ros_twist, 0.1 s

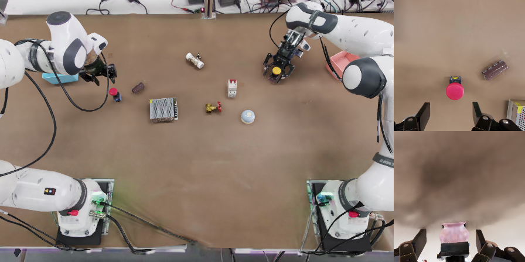R 568 -310 14, -60 38 -70, -60 -80 7, 71. L 467 446 155, 0 -1 -100, 16 -99 1, 60. Camera -69 40 1031, 33 2 -94, 0 -100 -2

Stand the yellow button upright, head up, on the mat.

right_twist: {linear: {x: 0.007, y: -0.003, z: 0.012}, angular: {x: 0.00, y: 0.00, z: 0.00}}
right_gripper: {position: 0.070}
left_twist: {linear: {x: 0.000, y: 0.000, z: 0.000}, angular: {x: 0.00, y: 0.00, z: 0.00}}
left_gripper: {position: 0.060}
